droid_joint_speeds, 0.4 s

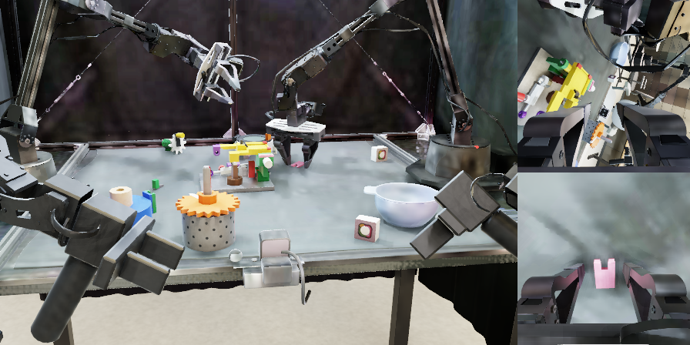R joints -24 20 20 -13 55 116, 182 -138 15, 15 -14 -98, 66 75 -1, 44. L joints 42 23 -4 -62 85 11, 148 25 192, -71 -53 -47, -29 -38 88, 28. Camera -1022 106 369, 95 -11 -30, -12 -99 0

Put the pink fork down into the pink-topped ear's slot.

[0.00, 0.00, 0.01, 0.00, 0.00, 0.02, 1.00, 0.00, 0.00, 0.00, 0.00, 0.00, 0.00, 0.54]
